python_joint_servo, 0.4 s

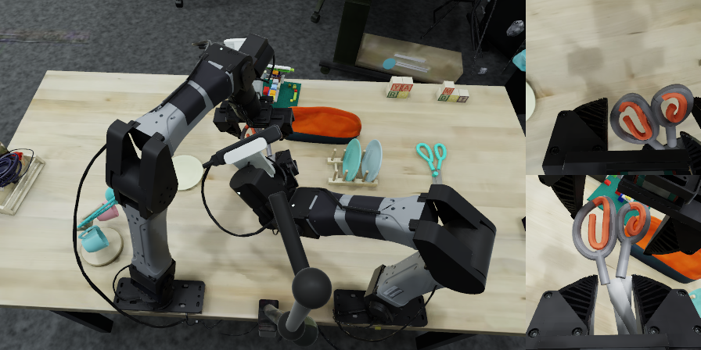R joints 65 82 46 -4 52 7, 287 18 166, 91 10 -40, 28 -87 42, 37. L joints -28 106 103 -71 6 -22, 358 40 172, 19 -21 -96, -13 -97 19, 93. Camera -196 0 869, 53 3 -85, 6 -100 0
right.servo_j([1.133, 1.428, 0.798, -0.071, 0.908, 0.114])
right.gripper.move(0.037)
left.servo_j([-0.489, 1.853, 1.797, -1.239, 0.098, -0.382])
left.gripper.move(0.093)

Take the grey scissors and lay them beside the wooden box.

right.gripper.move(0.000)
left.servo_j([-0.489, 1.815, 1.766, -1.229, 0.096, -0.384])
